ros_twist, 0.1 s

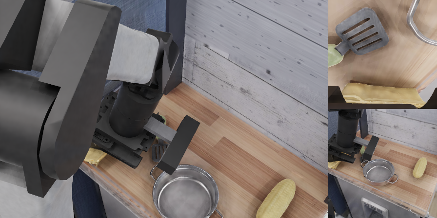R 244 208 18, -9 31 -95, -96 -28 0, 46. Camera 8 -162 613, 46 41 -78, 66 -75 0

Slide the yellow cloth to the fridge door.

twist: {linear: {x: 0.000, y: 0.000, z: 0.000}, angular: {x: 0.00, y: 0.00, z: 0.00}}
gripper: {position: 0.047}
